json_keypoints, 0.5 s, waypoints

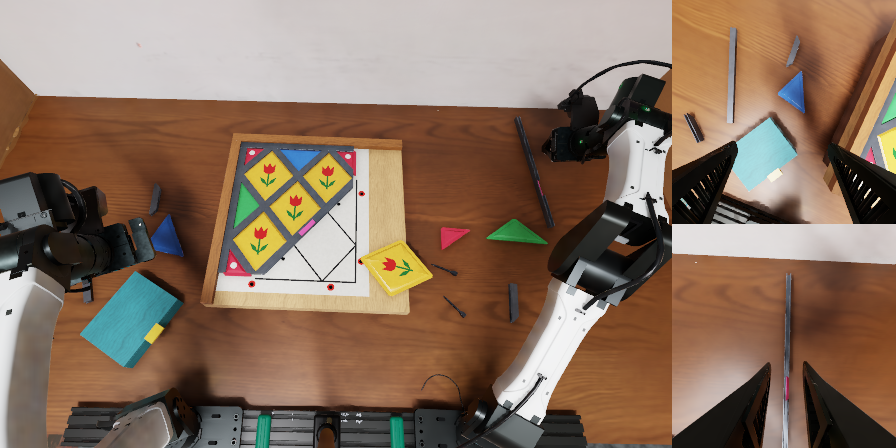R 558 -488 98, 52 3 -86, 6 -100 0, 31. L 267 356 174, 39 16 -91, 38 -93 0, 91. Camera 48 -1 751, 43 -1 -90, 1 -100 2
{"right": {"points": [495.9, -492.1, 200.9, 556.5, -462.6, 98.4, 559.4, -513.9, 98.2]}, "left": {"points": [220.6, 336.7, 282.9, 288.2, 304.5, 174.0, 246.3, 407.2, 174.0]}}

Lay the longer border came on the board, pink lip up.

{"right": {"points": [501.8, -487.8, 185.9, 560.8, -459.4, 81.9, 563.0, -511.6, 82.1]}, "left": {"points": [220.7, 336.6, 282.8, 288.4, 304.3, 173.9, 246.5, 407.1, 174.0]}}
